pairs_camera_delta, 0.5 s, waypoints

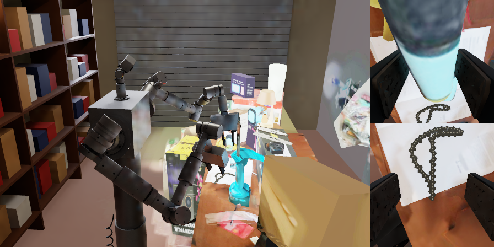R 145 216 1476, 28 67 69, 83 19 -52, 61. L 237 106 1713, 18 96 23, 93 -9 -35, 42. Base. Head 12 42. Camera 781, 0 -94 -34

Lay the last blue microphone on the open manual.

R: position x=+0 y=+0 z=+0 rotation rx=+0.1 ry=+0.1 rz=+0.0 grip=-1 | L: position x=-55 y=+67 z=-48 rotation rx=-10.6 ry=-6.7 rz=+14.1 grip=-42 | base forward=+0 left=+0 turn_left=+0.0 | head pan=-0.1 tilt=-0.1
